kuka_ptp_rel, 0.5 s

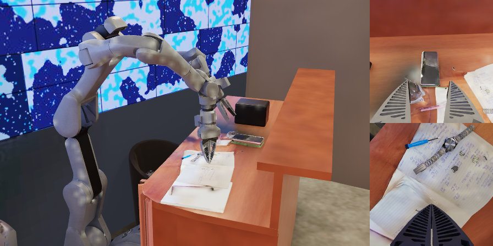R joints 58 -14 -136 -90 26 -13 52, 517 -84 51, 7 -8 -99, 68 73 -2, 0. L joints 51 73 -2 -124 -117 53 52, 524 310 137, 58 -6 -81, -8 -100 1, 95. Camera 966 -1674 837, -31 89 -34, 94 33 0

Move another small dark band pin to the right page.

R: PTP_REL {A1 -0.04, A2 -4.18, A3 -3.14, A4 0.99, A5 -2.90, A6 4.75, A7 -1.50}
L: GRIP(96.1)
